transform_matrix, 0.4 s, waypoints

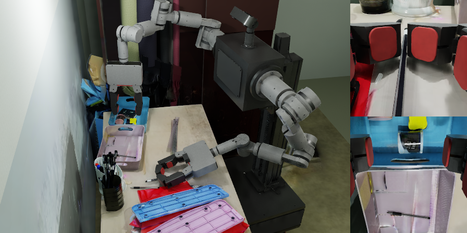R 524 -284 126, 0 0 -100, -92 38 0, 106. L 513 152 26, 95 -8 -29, -10 -99 -6, 1. Camera 874 1408 1261, -29 -77 -56, -94 35 0
right matrix: -0.384 -0.923 0.004 0.524 -0.923 0.384 -0.001 -0.284 0.000 -0.004 -1.000 0.126; gripper: 0.106
left matrix: 0.283 -0.101 0.954 0.513 -0.089 -0.993 -0.078 0.152 0.955 -0.063 -0.290 0.026; gripper: 0.001

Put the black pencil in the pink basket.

right matrix: -0.386 -0.922 0.005 0.524 -0.922 0.386 -0.002 -0.284 0.000 -0.005 -1.000 0.126
left matrix: 0.189 -0.102 0.977 0.530 -0.073 -0.993 -0.090 0.147 0.979 -0.055 -0.195 0.111; gripper: 0.000
